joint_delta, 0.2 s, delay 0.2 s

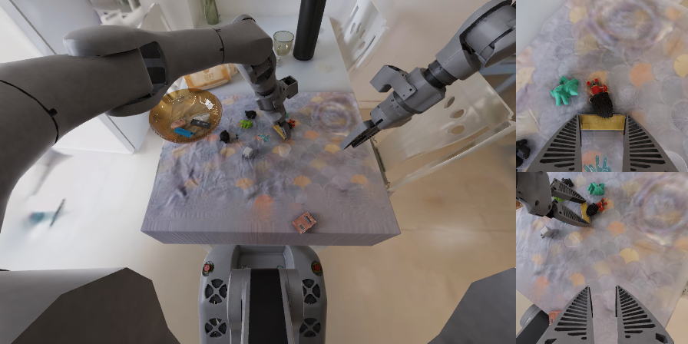R joints 20 -76 -72 -104 112 -79 -9, 435 -253 141, 3 34 -94, 40 -86 -31, 43. L joints -22 10 88 -60 -65 59 -10, 601 -68 20, 19 -28 -94, -83 -56 0, 76. Base. Head 0 60. Camera 50 26 633, 51 -1 -86, 0 -100 0

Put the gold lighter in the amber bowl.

R500500500500500500500501 L495588454359441564571494 B500500500
